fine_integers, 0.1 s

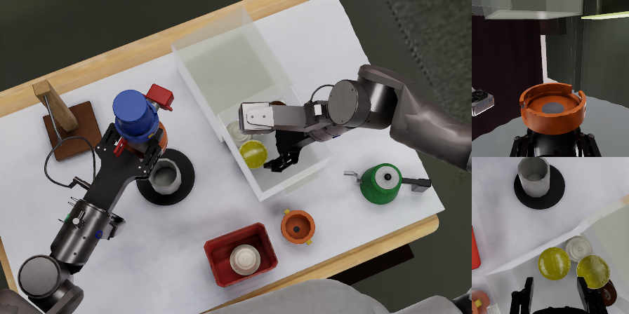R 368 -171 88, 17 46 -87, 94 -35 0, 59. L 428 27 261, 64 -77 -1, 77 64 0, 48. Camera 97 9 1214, 24 -10 -97, -39 -92 0
36786,-17087,8803,-22949,-15906,-5970,5906,42791,2722,26124,6863,14683,-6767,4796

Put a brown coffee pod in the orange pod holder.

36696,-17097,7901,-22990,-15898,-5945,5875,42799,2724,26140,6876,14677,-6781,3358
